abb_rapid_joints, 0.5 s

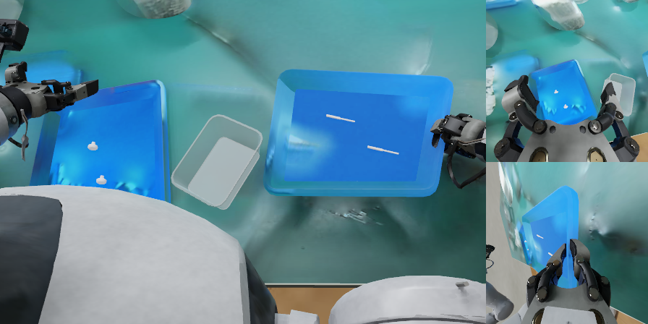R joints -90 -67 115 -96 -24 -1 71, 410 -352 122, 60 47 -65, -15 -72 -67, 6. L joints 90 -83 -96 -125 74 -9 -64, 451 254 241, 79 -15 -60, -16 -99 3, 121. Camera -3 -192 858, 43 19 -88, 7 -98 -17
T_ROB_R: MoveAbsJ [-89.8,-67.3,115.0,-96.1,-23.8,-1.3,71.3], vmax, fine, tool0;
T_ROB_R: g_MoveTo 5.7;
T_ROB_L: MoveAbsJ [90.1,-83.1,-96.1,-125.4,73.8,-8.7,-63.7], vmax, fine, tool0;
T_ROB_L: g_MoveTo 120.6;

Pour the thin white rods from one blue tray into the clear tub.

T_ROB_R: MoveAbsJ [-68.0,-62.8,94.8,-84.4,-27.9,-6.5,69.6], vmax, fine, tool0;
T_ROB_R: g_MoveTo 0.0;
T_ROB_L: MoveAbsJ [90.2,-80.8,-101.3,-123.9,69.4,-11.6,-63.5], vmax, fine, tool0;
